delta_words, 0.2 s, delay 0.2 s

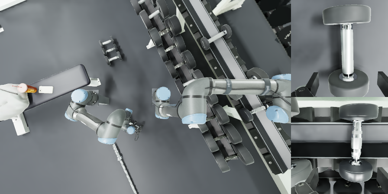R 800 780 4, 24 96 13, 47 0 -88, 88. L -133 1522 -206, 0 100 0, -46 0 -89, 87. Camera 1708, 1 99 10, 100 -1 0

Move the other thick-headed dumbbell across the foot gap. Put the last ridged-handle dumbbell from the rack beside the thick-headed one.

R right 39 up 1 near 24 L down 43 near 3 tipaway 0 open 1
